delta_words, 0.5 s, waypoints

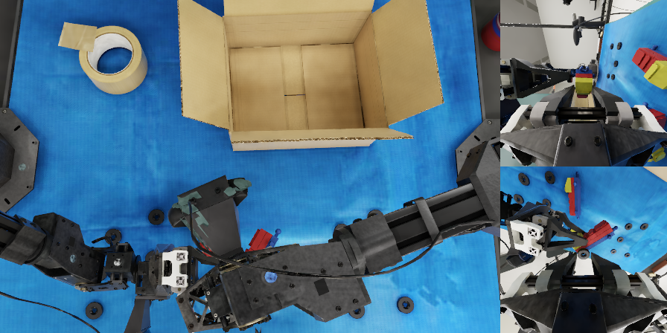R 10 601 -28, 2 100 -2, 92 -1 40, 27. L -3 641 -7, 100 0 0, 0 100 -2, 31. Camera 789, 2 98 21, 100 -2 0

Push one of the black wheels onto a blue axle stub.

R down 11 tipaway 0 close 11 L left 1 near 1 tipaway 0 close 14
